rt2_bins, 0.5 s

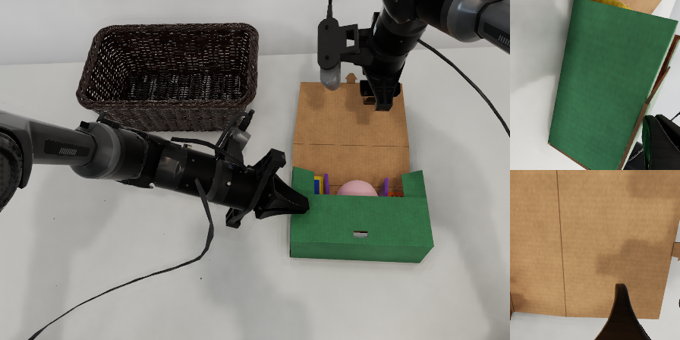R 454 -149 107, 24 -1 -97, 97 -7 24, 44. L 269 -27 79, -6 -87 -48, 23 -48 84, 0. Camera 6 11 625, 50 4 -86, -1 -100 -5

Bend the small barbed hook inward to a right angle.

0 141 137 128 127 123 129 141 128 128 127 128 128 128 255
